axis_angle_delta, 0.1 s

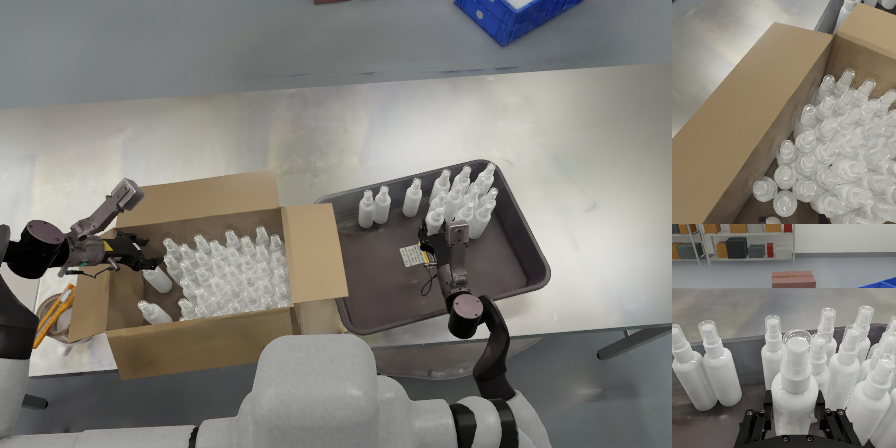R 458 -277 134, 96 3 -29, 3 -100 -2, 38. L 402 347 243, 32 -41 -85, -79 -61 0, 50. Camera -39 -18 1206, 44 -3 -90, -8 -100 -1

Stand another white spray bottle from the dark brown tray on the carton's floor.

right position: -0.2 2.6 3.4; rotation: -0.03 -0.21 0.98 14.9; gripper: 0.0
left position: -0.8 -2.7 1.9; rotation: -0.76 -0.62 0.16 9.0; gripper: 5.1
